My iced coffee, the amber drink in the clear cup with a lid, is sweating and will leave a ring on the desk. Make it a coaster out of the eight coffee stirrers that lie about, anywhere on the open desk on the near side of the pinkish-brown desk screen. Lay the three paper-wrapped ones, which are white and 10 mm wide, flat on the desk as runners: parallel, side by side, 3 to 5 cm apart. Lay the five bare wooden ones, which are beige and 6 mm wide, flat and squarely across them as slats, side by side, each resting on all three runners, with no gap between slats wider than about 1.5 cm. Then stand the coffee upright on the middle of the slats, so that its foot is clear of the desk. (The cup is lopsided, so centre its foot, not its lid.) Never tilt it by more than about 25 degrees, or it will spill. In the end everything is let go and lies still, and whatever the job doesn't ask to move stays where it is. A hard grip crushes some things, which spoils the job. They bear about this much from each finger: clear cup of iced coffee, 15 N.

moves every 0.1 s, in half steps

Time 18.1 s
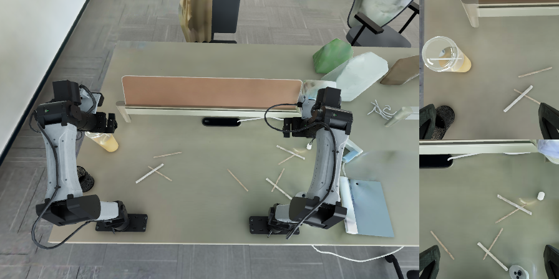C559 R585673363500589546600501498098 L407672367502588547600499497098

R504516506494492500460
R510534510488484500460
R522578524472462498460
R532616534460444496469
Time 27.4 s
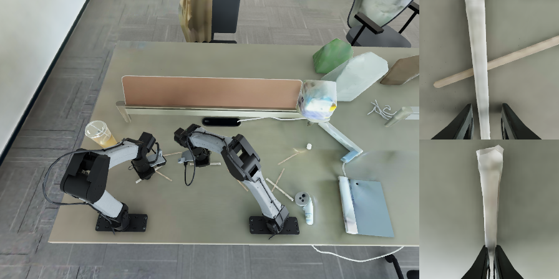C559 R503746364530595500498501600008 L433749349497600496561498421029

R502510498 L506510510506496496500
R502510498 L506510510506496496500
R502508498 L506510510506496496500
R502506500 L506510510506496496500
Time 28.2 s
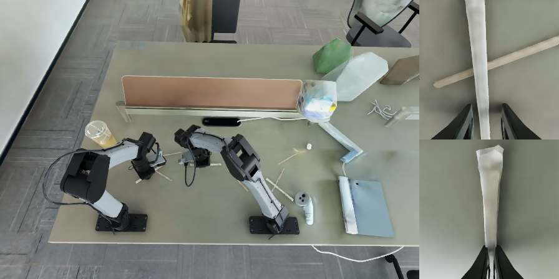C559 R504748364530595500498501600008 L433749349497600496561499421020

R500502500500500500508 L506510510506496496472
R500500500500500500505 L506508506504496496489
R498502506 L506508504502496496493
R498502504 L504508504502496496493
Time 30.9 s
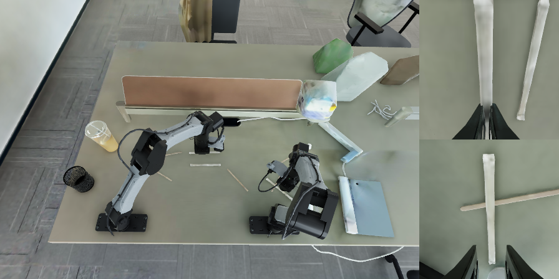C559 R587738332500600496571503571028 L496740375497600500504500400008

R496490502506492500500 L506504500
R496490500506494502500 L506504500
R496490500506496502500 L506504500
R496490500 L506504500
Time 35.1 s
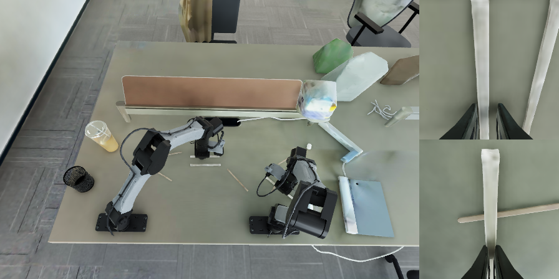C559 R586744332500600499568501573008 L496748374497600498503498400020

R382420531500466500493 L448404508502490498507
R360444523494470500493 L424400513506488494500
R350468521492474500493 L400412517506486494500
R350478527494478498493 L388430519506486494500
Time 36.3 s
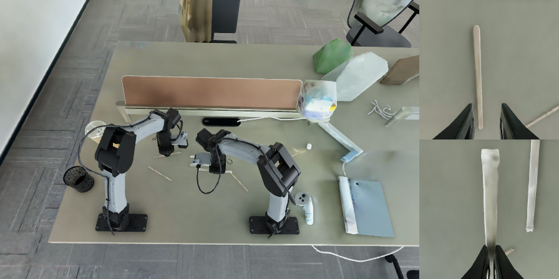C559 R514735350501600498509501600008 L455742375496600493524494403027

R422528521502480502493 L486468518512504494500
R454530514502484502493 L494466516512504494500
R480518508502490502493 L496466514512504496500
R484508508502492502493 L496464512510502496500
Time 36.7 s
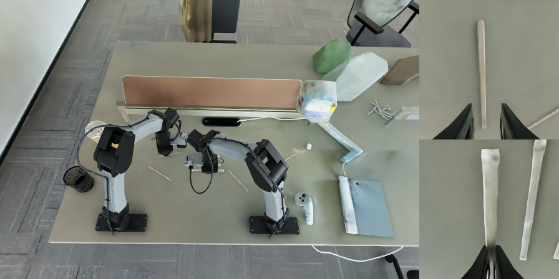C559 R506739352502600498501502600008 L454742376496600494523495403027

R486506506502494502493 L496464512510502496500
R488506504 L496464512510502496500
R488504504 L496468510508502496500
R488504504 L498478508506502498500
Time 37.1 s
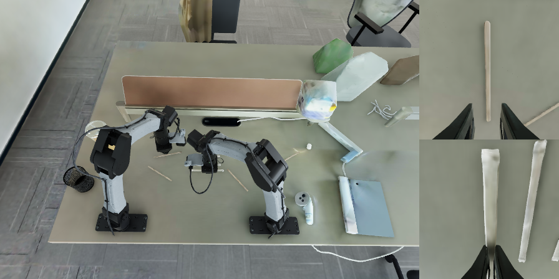C559 R505740353501600499500501600008 L453738377499600498522499402027

R488502502 L498492502
R490500502
R490496504
R494496504
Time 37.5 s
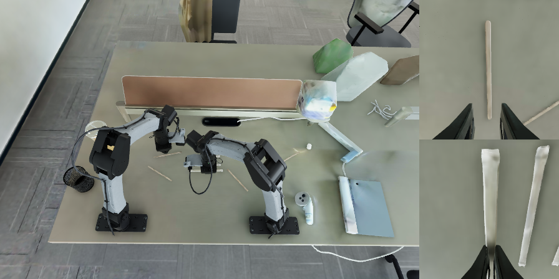C559 R504740353501600499499501600008 L453738377499600499522499402027

R496496504
hold
hold
hold
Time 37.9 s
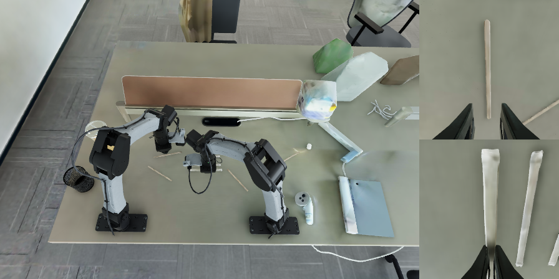C559 R504740353500600499499501600008 L453738377499600498522499402027

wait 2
R500514496 L502516502
R496526494 L504534500
R494536494 L504550500
R496544492 L504566496
R502542492 L500570496
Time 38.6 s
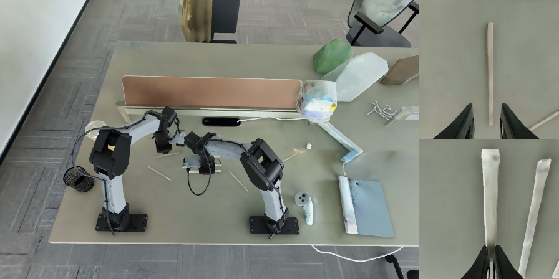C559 R502743353500600500497500600008 L453740378499600500522500402027

R504536494 L502568496
R504526496 L502556496
R504520496 L502548496
R506514494 L500538494
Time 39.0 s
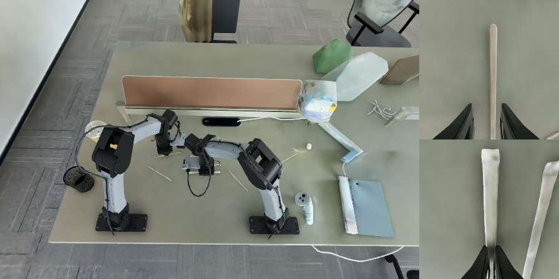C559 R502747353500600500497500600008 L454745378499600501522501402027

R508512492 L500534492
R510512492 L498532488494498502500
R510512492 L498532488494498502500
R508508494 L496532488494498504500
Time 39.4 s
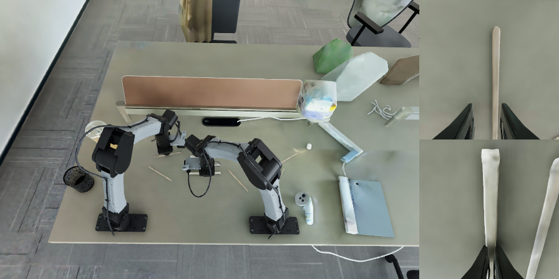C559 R502748353500600499497501600008 L454746379500600502522502402027

R504504496 L496532486494498504500
L498528488494498502500
L500516492
L502508496
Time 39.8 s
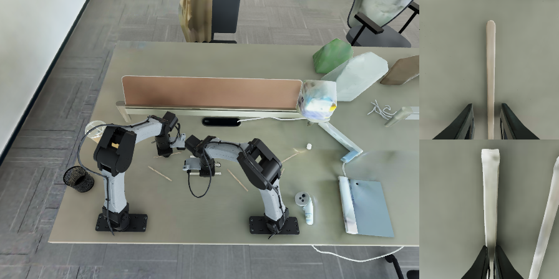C559 R503748352501600499498501600008 L453749377499600499522500403027

L502508496
R500500500500500498514 L500506494498500500473
R500500500500500498508 L500508494496500500473
R500500500500500500505 L500508494498500500489
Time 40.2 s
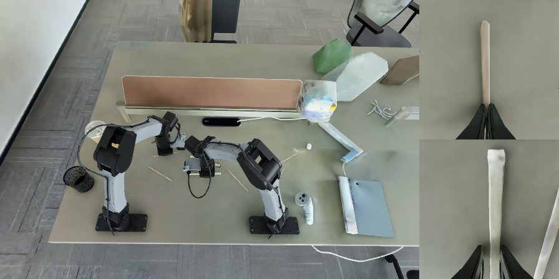C559 R503748351501600498498502600018 L453749377499600500522500403004

R500500508 L502502496
R502500508 L502502496
R502500506 L500502496
R502500506 L502502496
R502474504 L502480496
R502448504502502500500 L502458496
R534424510502534500513 L510434494498484500497
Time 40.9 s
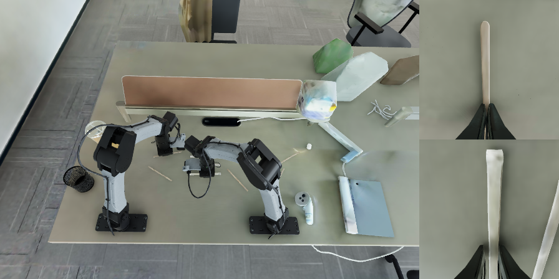C559 R503747351502600498499502600017 L453748377498600498523499403004

R566400518502566500513 L520412494500468500497
R608404527504594502508 L544410490502450498497
R636420527504608500500 L558416482502438498497
R652452519498614498500 L568432474502430498497
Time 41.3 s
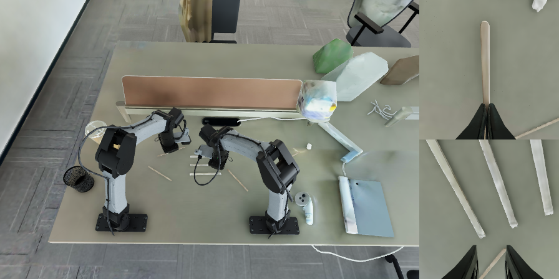C559 R515736356499600500535500594027 L459741376498600498539499408004

R652470515496616498500 L572446470502426498497
R646478517498616498500 L574458472502422498497
R642478519502614500500 L576466475500420498497
R640478521504614500500 L578476479500420500497
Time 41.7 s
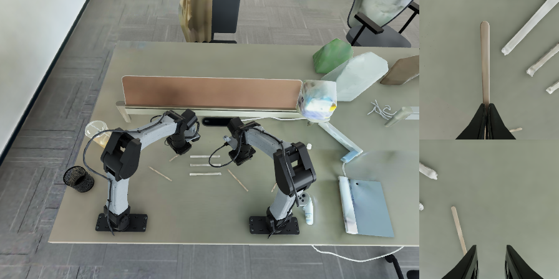C559 R543735361501600497586500551027 L473735372499600500570501428004

R640480523504614500500 L576488477498418500497
R638484525504612500500 L574496472498418500497
R636488525504612500500 L572496472498418500497
R636492523504612500500 L574498476498420500497
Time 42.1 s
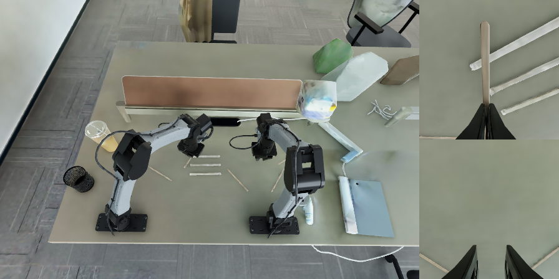C559 R567735364500600497600500493027 L486736367498600499591501458004

R636496527504612500500 L576500481500420500497
R636500533504610500500 L562510482498426500497
R634502541506610500500 L546518484498434500497
R620500539506600498500 L524518490498448500497
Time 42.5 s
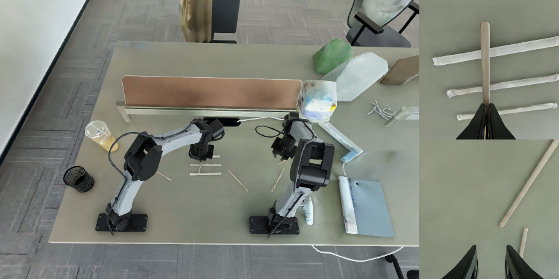C559 R590737368499600496579498439027 L496739364498600498599502488004

R606498537506590498500 L512514500500460500497
R574494528506566498500 L508502506502476498497
R552492522506548498500 L506498506502486498497
R526488514504528500500 L504496504502492498497
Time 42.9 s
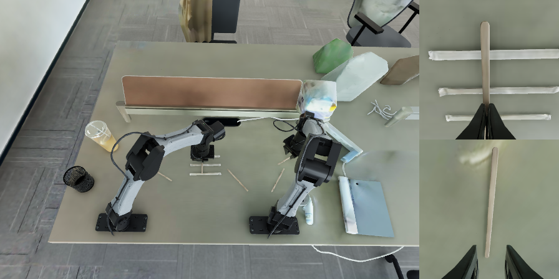C559 R601738371499600498554499416027 L497741364499600498600502501004

R514488512504516500500 L504496502
R508488512504508500500 L502496502
R506488508
R506488508 L500496500
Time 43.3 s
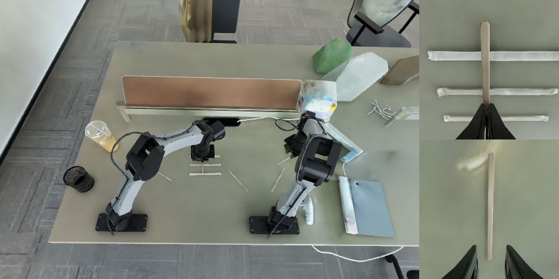C559 R602738371499600498551499414027 L497741364499600499600501503004

R506488508
R506490506
R504494502
R500496498
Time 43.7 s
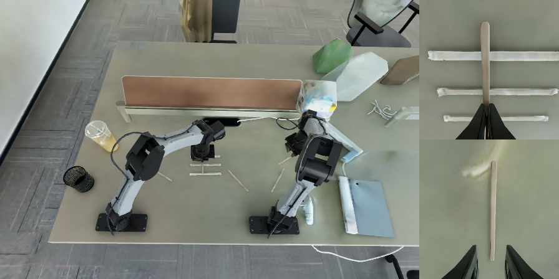C559 R603737373499600500550500413027 L497741364499600499600501503004

R498498496
hold
hold
hold
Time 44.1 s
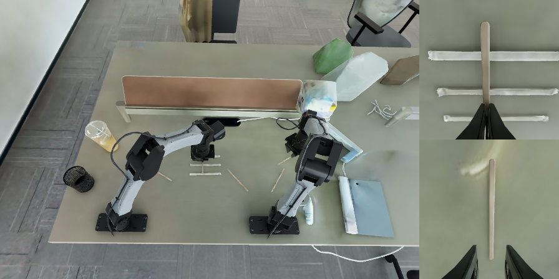C559 R603737372499600499550500413027 L497741364499600499600501503004

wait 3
R502514502 L500508496
R504532500 L498518494
R504548500 L498528490
R504564498498502500500 L496534490
R502564496 L500528496
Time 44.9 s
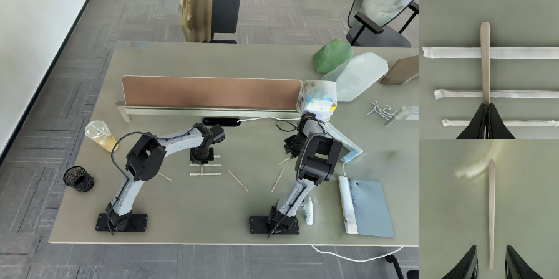C559 R603741372499600499550500413027 L496744362498600497600502503004

R504554500 L504522502
R504540502 L506514506
R504532502 L504514504
R502526498 L500512502
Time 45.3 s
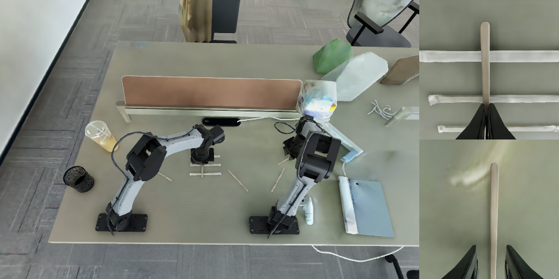C559 R603746373499600500550500413027 L497746363499600499600501502004

R502522494 L498512500
R500518494 L498510500
R500518492 L498510500
R500518492 L498510500
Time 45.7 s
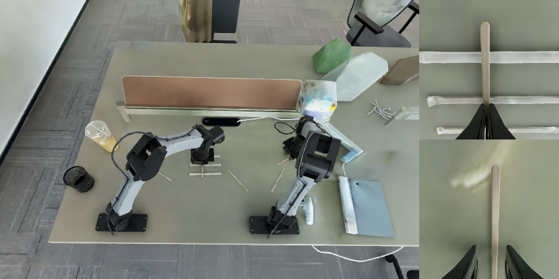C559 R603747373499600500549501413027 L497746363499600499600501503004

R500518492 L498508498
R500514492 L498506500
R500508496 L498504500
R500508496
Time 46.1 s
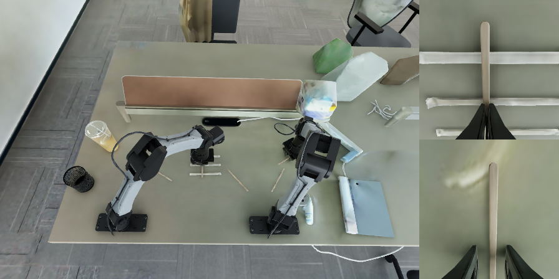C559 R603748373499600500549500413027 L497747362499600499600501503004

R500508496
R500508496
R500508496
R500508496500500500472 L500502500500500500514
R500506496500500500472 L500502500500500502505
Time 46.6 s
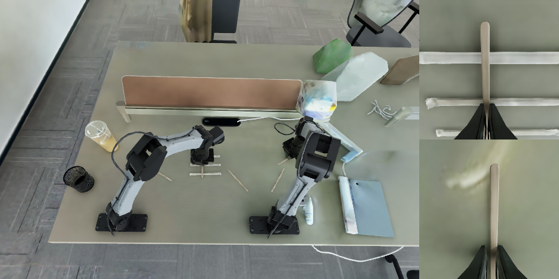C559 R603748373499600500549501413012 L497747362499600499600501503006

R500508494498500500489
R498508496
R498508496
R498508496
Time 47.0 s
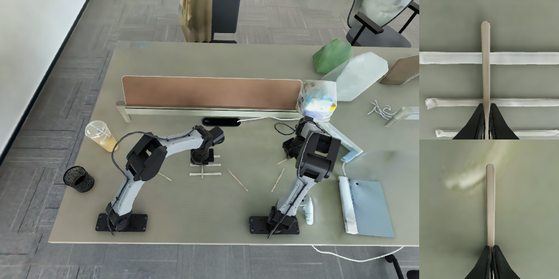C559 R603748373499600500549501413004 L497747362499600499600501503008

R498508496
R498480496 L500484500
R498452494 L500470502
R460426492498484500496 L484442498500486500521
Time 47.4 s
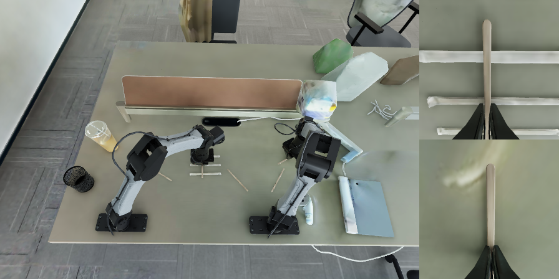C559 R603748372499600499549500413004 L497747362498600498600502503008

R422400491500470500496 L466418494500468498521
R378400493504456498496 L430416488502450498512
R346416493506448498496 L404416483504440496500
R334446483502446498496 L380438481504432496500
